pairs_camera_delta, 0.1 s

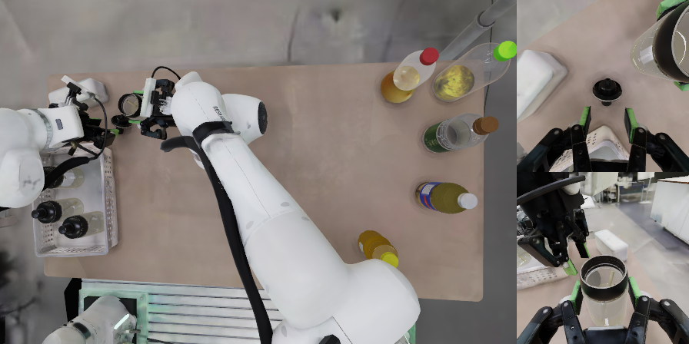R -303 -159 797, -91 -14 38, 15 -99 -1, 63. L -396 -115 837, 24 -17 96, 85 52 -12, 48. Camera 852, -14 -1 -99

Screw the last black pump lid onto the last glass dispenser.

R: position x=+21 y=+19 z=-9 rotation rx=-0.5 ry=-0.4 rz=-2.0 grip=-40 | L: position x=+0 y=+1 z=-1 rotation rx=+0.1 ry=+0.0 rz=+0.0
